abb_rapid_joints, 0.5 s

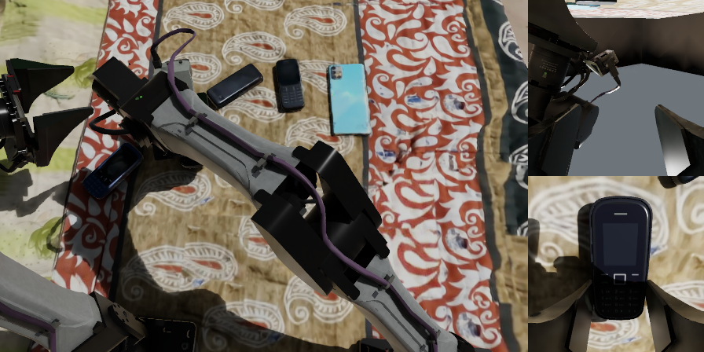R joints 54 141 124 -54 20 40, 337 178 24, 45 4 -89, 18 -98 5, 52. L joints 43 113 85 -77 60 -71, 348 331 170, 50 -72 -49, 84 55 4, 77. Camera 57 -2 646, 35 6 -94, 8 -100 -4
T_ROB_R: MoveAbsJ [54.5,141.3,124.1,-54.5,20.2,40.1], vmax, fine, tool0;
T_ROB_R: g_MoveTo 51.7;
T_ROB_L: MoveAbsJ [43.0,113.5,85.2,-76.6,59.7,-70.5], vmax, fine, tool0;
T_ROB_L: g_MoveTo 77.1;

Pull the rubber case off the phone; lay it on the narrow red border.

T_ROB_R: MoveAbsJ [48.6,137.7,136.2,-71.8,6.9,51.6], vmax, fine, tool0;
T_ROB_R: g_MoveTo 10.6;
T_ROB_L: MoveAbsJ [35.8,112.2,90.1,-84.5,58.8,-67.7], vmax, fine, tool0;
T_ROB_L: g_MoveTo 78.1;
